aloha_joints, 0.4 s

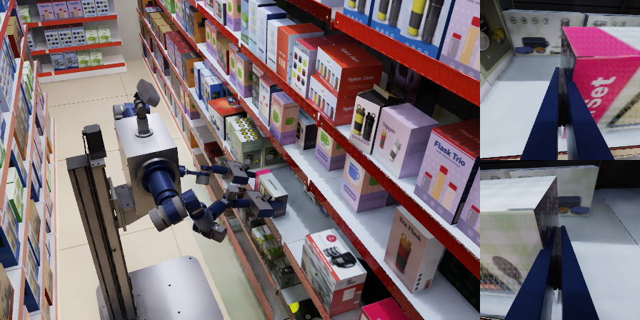R joints -70 114 54 -46 -80 38 88, 656 -1 96, 93 6 -36, 5 -100 -3, 0. L joints -84 -96 113 -84 60 19 -57, 656 246 98, 93 -12 -35, -12 -99 3, 0. Torso joints 554. Base. Camera -139 -1387 1442, 32 76 -56, 92 -39 0
[-1.460, -1.684, 1.970, -1.472, 1.039, 0.338, -0.995, 0.00, -1.228, 1.983, 0.951, -0.808, -1.402, 0.667, 1.536, 0.00, 0.554, 0.000, 0.000, 0.000]

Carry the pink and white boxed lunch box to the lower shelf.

[-1.462, -1.627, 1.993, -1.498, 0.972, 0.343, -0.991, 0.00, -1.278, 1.931, 0.951, -0.948, -1.301, 0.641, 1.411, 0.00, 0.554, 0.000, 0.000, 0.000]
